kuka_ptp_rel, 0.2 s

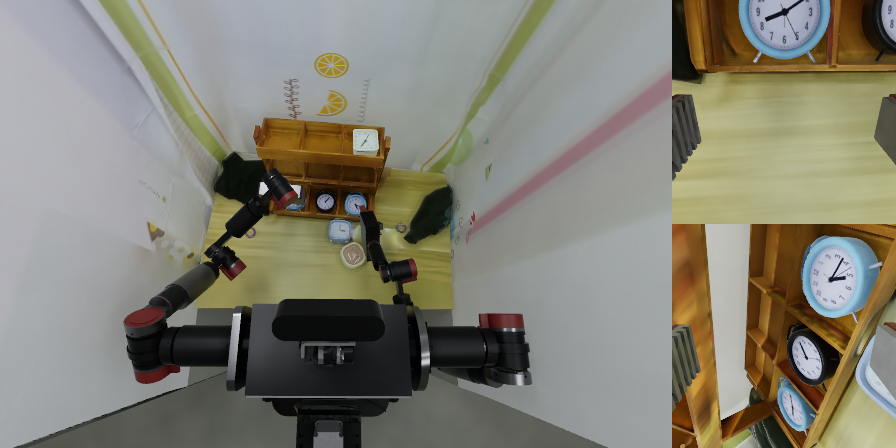R joints 94 -106 -109 -106 -20 61 94, 417 -111 185, 80 14 -59, -58 -11 -81, 69. L joints -126 -101 136 -86 -14 112 -46, 474 160 184, 16 -2 -99, -9 -100 0, 70. Camera 28 -3 1267, 32 -1 -95, 0 -100 1

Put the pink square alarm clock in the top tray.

R: PTP_REL {A1 -9.13, A2 3.65, A3 -1.64, A4 -0.23, A5 1.30, A6 -9.40, A7 -0.29}
R: GRIP(69.5)
